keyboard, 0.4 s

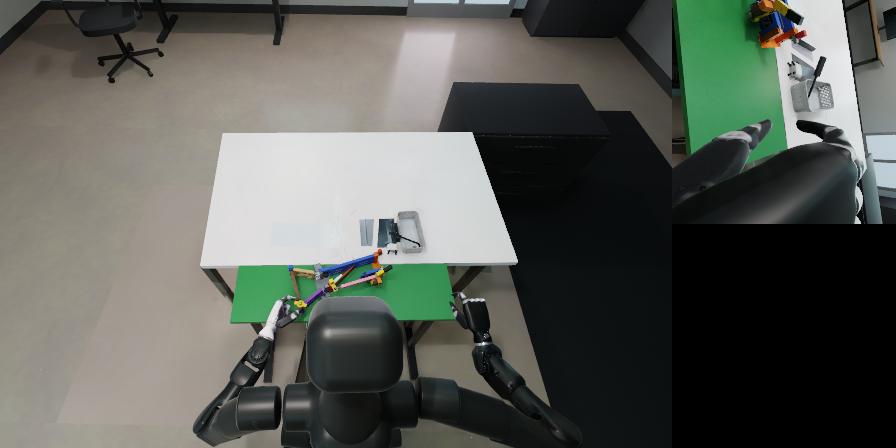R 398 1077 421, -43 52 74, 12 -78 61, 23, tips 2 91 166, 2 134 185, -10 96 122, -27 101 119, -48 106 117. L -121 1174 435, 94 0 33, -33 0 94, 25, tips -4 102 164, -3 147 172, 7 110 114, 24 113 115, 42 111 114. Camera 1249, 1 83 56, 100 -1 0

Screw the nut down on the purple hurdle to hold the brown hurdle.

R> z2 L> d2 f1 s1 e7 l1 x25
